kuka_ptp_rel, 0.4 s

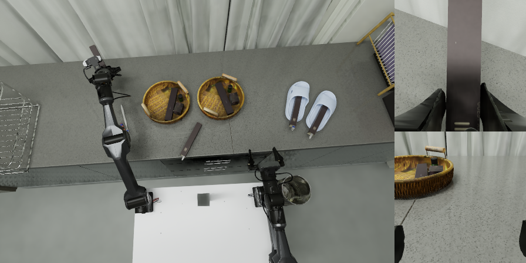R joints 1 -2 3 5 11 -1, 180 -277 82, 99 5 -13, 5 -100 -1, 100. L joints 10 137 -143 11 53 -20, 617 446 133, 70 30 -64, 40 -92 1, 27. Camera -43 -8 1017, 33 2 -94, -5 -100 -3

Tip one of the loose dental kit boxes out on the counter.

L: PTP_REL {A1 -0.06, A2 -0.32, A3 0.77, A4 0.12, A5 -0.44, A6 -0.20}
L: GRIP(25.3)
